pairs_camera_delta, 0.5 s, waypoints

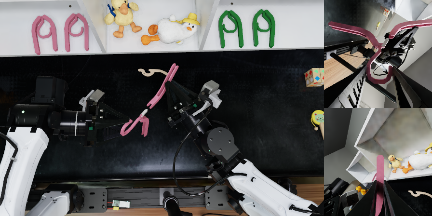R 22 -56 672, -54 -84 11, 58 -28 76, 11. L -96 43 666, 96 6 26, 23 -67 -71, 46. Camera 891, 1 -24 -97

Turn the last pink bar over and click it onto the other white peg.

R: position x=-3 y=+2 z=-1 rotation rx=+1.0 ry=+0.3 rz=-1.1 grip=-11 | L: position x=+0 y=+0 z=+0 rotation rx=+0.0 ry=+0.0 rz=+0.0 grip=-46
